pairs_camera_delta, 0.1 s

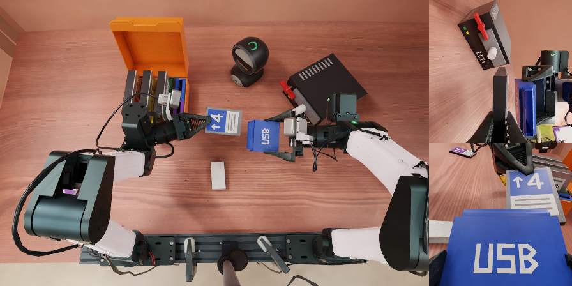R 142 -17 676, -94 -2 34, 6 -99 12, 82. L -22 -60 696, 94 -27 20, 21 0 -98, 9. Camera 787, -2 -31 -95

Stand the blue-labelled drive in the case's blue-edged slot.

R: position x=-25 y=+55 z=-22 rotation rx=-4.0 ry=-5.9 rz=-4.0 grip=-41 | L: position x=+20 y=-21 z=+3 rotation rx=+15.5 ry=-14.4 rz=+6.2 grip=-9
